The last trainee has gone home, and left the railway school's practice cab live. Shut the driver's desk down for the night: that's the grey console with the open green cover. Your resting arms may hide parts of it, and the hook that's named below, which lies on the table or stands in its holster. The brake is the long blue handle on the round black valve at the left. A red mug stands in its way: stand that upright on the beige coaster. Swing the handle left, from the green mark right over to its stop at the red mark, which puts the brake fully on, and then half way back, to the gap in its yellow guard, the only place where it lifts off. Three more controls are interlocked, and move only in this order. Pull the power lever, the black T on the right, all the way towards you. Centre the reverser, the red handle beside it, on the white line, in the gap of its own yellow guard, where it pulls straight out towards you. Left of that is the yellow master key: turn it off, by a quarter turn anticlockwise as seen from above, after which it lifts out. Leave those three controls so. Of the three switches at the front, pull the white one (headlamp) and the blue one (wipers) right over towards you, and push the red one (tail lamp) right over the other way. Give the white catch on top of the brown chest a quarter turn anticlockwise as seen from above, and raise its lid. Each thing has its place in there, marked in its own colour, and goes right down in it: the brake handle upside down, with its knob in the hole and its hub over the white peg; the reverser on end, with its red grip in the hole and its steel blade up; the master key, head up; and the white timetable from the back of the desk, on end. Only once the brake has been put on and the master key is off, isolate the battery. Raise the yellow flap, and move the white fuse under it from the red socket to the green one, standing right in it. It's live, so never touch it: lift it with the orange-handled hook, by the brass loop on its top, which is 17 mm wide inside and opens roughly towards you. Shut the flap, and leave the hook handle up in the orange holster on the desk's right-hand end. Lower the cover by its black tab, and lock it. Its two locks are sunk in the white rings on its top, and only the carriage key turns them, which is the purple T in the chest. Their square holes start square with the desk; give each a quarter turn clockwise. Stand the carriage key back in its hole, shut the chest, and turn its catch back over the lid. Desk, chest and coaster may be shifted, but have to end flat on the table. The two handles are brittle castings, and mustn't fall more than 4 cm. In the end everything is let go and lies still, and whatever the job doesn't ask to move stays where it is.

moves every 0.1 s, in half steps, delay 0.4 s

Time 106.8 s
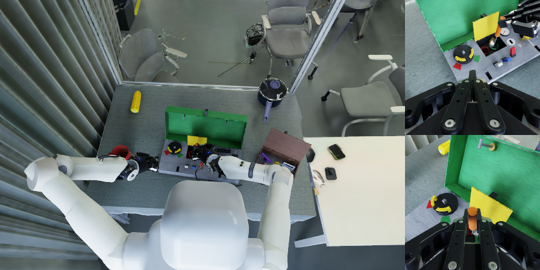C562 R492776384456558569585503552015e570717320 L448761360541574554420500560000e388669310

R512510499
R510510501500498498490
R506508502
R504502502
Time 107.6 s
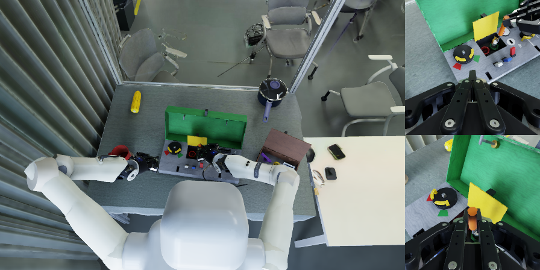C562 R496778384451558565581503559015e574716319 L448761360541574554420500560000e388669310

R502514496
R502520496
R500522498
R498522498
R498522498
R498522498
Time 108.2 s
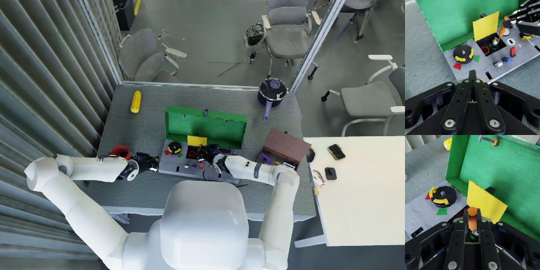C562 R496779384451558565581502559015e573717319 L448761360541574554420500560000e388669310

R498522498
R498514498
R498506498
R497502488
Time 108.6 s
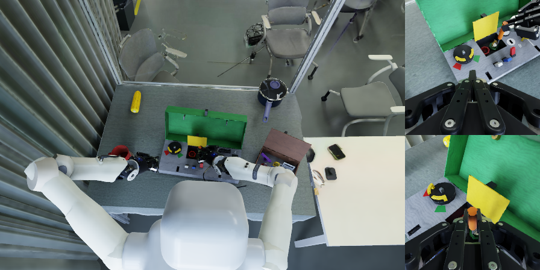C562 R496783384451558565581502559015e572719318 L448761360541574554420500560000e388669310

R495500478
R497502472
R499502474
R499504482
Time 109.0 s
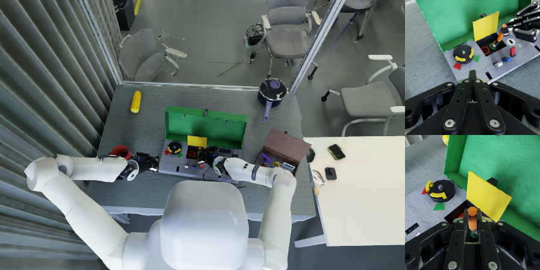C562 R496785383451558565581502559015e572720318 L448761360541574554420500560000e388669310

R500502494
R500474498
R500444500
R500438504
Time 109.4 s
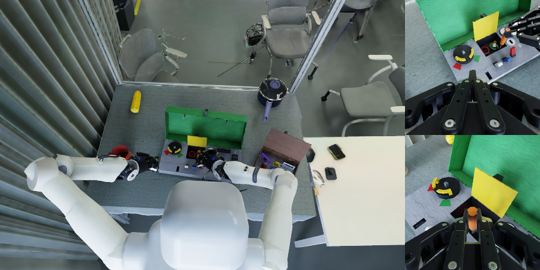C562 R495785379451558565581502559015e573720317 L448761360541574554420500560000e388669310

R502448504e518484499
R502472502e512496495
R500492502
hold
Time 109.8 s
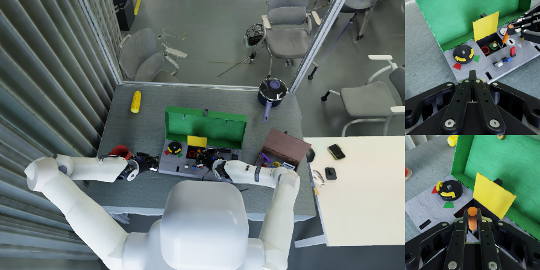C562 R495779378451558565581503559015e575717318 L448761360541574554420500560000e388669310

hold
hold
hold
R529474474
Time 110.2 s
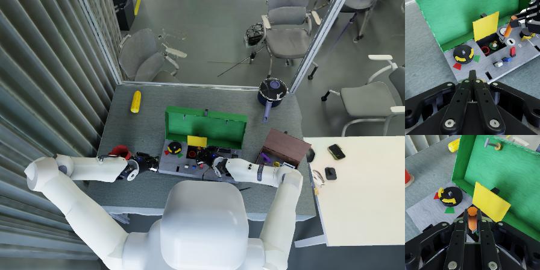C562 R495774378451558565581502559015e578715317 L448761360541574554420500560000e388669310

R557446449
R588448453
R600464461
R611480470 L526508535498508502500
R613486478 L552516571494516504500
R615490480e576476416 L565518587494520506500
R617490480e567478410 L565520585494518506500e571526558
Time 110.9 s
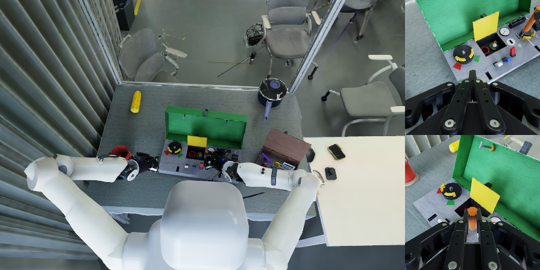C562 R507766369450558565581503559015e590709311 L448761360541574554420500560000e389669311

R615496478 L565522583494518506500e573534554
R611492478 L565522583496518506500
R591504485 L567524583496518506500
R574518490 L569524582496516504500
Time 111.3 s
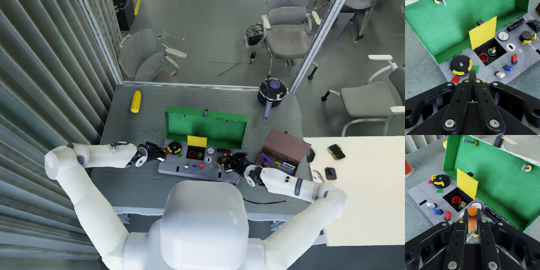C562 R529763364450558565580503560015e606703297 L457763374544577546427500568000e400671320

R540542494 L568528574496510502500
R520560497 L570532564498506502500
R500560496 L563534551
R498550498 L556532541
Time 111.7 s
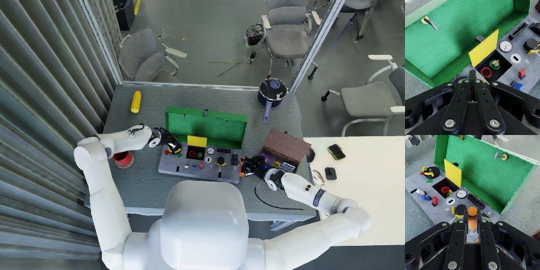C562 R549763360450558565581503559015e614698283 L470767391546580538436500577000e416679330

R498526500 L544526530
R498508498e500512496 L537520522
Re502508494 L521510511
R502502496 L510506501
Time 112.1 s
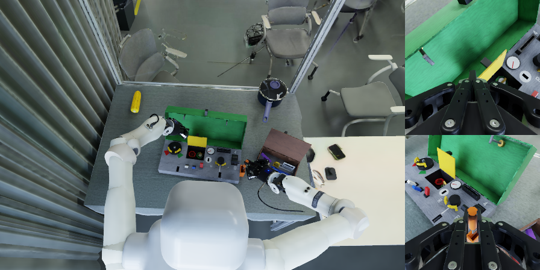C562 R553773360451558566581502558015e614701283 L482773404546581535440500580000e433692335

hold
hold
hold
hold
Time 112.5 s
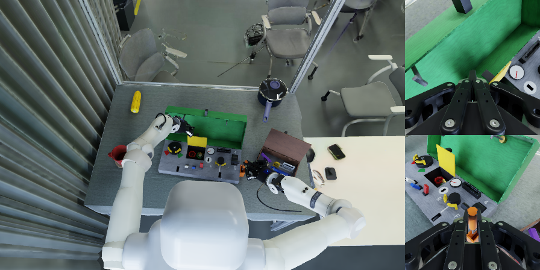C562 R552775360451558565581502559015e613704284 L488776408546581535440500580000e442700334

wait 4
R498508500
R498514500
R500518500
R500518500
R500514500
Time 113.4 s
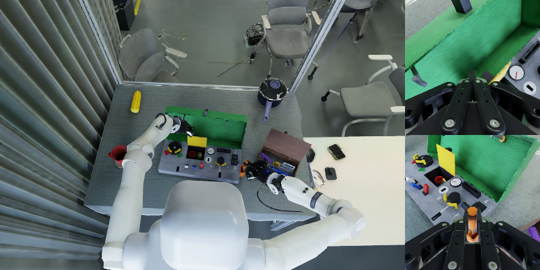C562 R552775360451558565581503559015e613704284 L488776408546581535440500580000e443701334

R500514500
R500518500
R500516498
R500516498
